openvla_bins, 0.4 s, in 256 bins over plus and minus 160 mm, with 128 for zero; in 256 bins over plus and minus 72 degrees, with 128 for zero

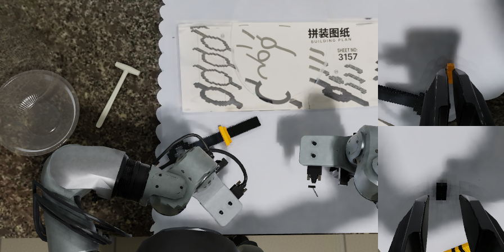R 269 70 842, -1 24 97, 16 -96 24, 28. L 8 104 851, -1 25 97, -72 67 -18, 5. Camera 867, 0 -23 -97

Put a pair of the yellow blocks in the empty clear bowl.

128 128 128 128 128 128 87 124 121 108 130 127 128 0
